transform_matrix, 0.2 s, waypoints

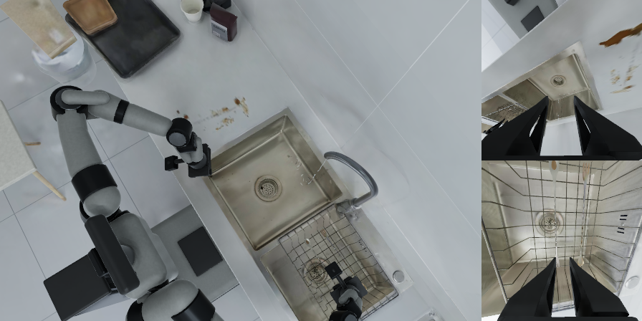R 478 -403 187, 15 19 -97, 99 2 16, 22. L 289 163 319, 18 -10 -98, 47 88 0, 42. Camera 223 -163 1567, 14 22 -97, 85 -53 0
right matrix: -0.046 0.987 0.152 0.478 0.982 0.017 0.188 -0.403 0.183 0.158 -0.970 0.187; gripper: 0.022
left matrix: -0.861 0.475 0.181 0.289 0.464 0.880 -0.098 0.163 -0.206 -0.001 -0.979 0.319; gripper: 0.042

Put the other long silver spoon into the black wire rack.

right matrix: -0.022 0.989 0.144 0.472 0.985 -0.003 0.172 -0.411 0.171 0.145 -0.975 0.217; gripper: 0.023
left matrix: -0.866 0.466 0.183 0.290 0.455 0.885 -0.104 0.163 -0.210 -0.007 -0.978 0.319; gripper: 0.044
